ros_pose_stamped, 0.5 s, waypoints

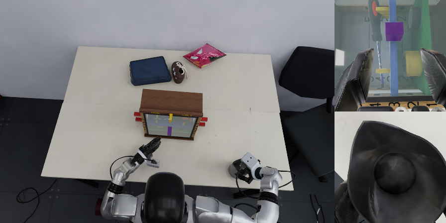R 177 -343 75, 33 37 -87, 72 -70 -2, 74. L 276 38 135, 70 -71 0, 0 0 -100, 51. Camera -18 10 1096, 42 -1 -91, 3 -100 2
right_pose: {position: {x: 0.1775, y: -0.3435, z: 0.0751}, orientation: {x: -0.891, y: -0.375, z: -0.232, w: 0.108}}
right_gripper: {position: 0.0743}
left_pose: {position: {x: 0.2759, y: 0.0381, z: 0.1354}, orientation: {x: -0.269, y: 0.655, z: -0.655, w: 0.266}}
left_gripper: {position: 0.0513}

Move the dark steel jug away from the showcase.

right_pose: {position: {x: 0.1785, y: -0.3437, z: 0.0751}, orientation: {x: -0.890, y: -0.376, z: -0.234, w: 0.107}}
right_gripper: {position: 0.0836}
left_pose: {position: {x: 0.2761, y: 0.0381, z: 0.1352}, orientation: {x: -0.269, y: 0.655, z: -0.654, w: 0.266}}
left_gripper: {position: 0.0504}
